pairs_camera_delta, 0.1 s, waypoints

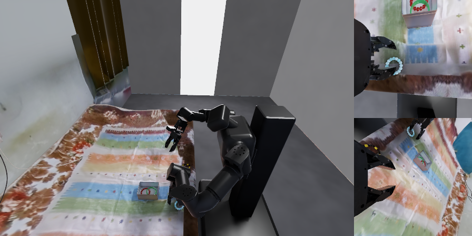R -74 266 1414, -47 88 13, -60 -42 68, 30. L -14 595 1163, -1 84 54, 100 4 -5, 29. Camera 1173, 0 -84 -54

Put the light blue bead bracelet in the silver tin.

R: position x=+0 y=+0 z=+0 rotation rx=+0.1 ry=+0.2 rz=+0.0 grip=-1 | L: position x=+1 y=+4 z=+2 rotation rx=+0.1 ry=+0.1 rz=-0.5 grip=+1
